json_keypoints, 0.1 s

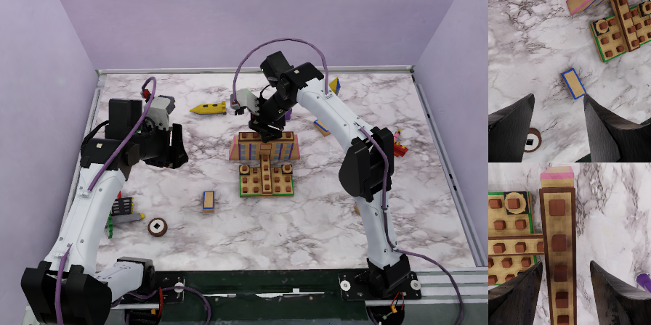R 403 -13 125, 1 51 -86, 100 0 1, 48. L 279 211 209, 57 -44 -70, -37 -89 26, 49. Camera -166 52 944, 50 -1 -87, -1 -100 0
{"right": {"points": [401.5, -74.3, 228.7, 369.0, -13.2, 125.0, 436.9, -13.2, 125.9]}, "left": {"points": [211.4, 263.1, 292.3, 266.7, 179.8, 217.5, 292.2, 241.3, 199.6]}}

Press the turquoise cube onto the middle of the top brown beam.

{"right": {"points": [400.8, -74.9, 231.1, 365.3, -15.3, 127.3, 434.4, -15.2, 126.7]}, "left": {"points": [211.4, 263.1, 292.4, 266.6, 179.5, 217.7, 292.4, 241.6, 199.7]}}
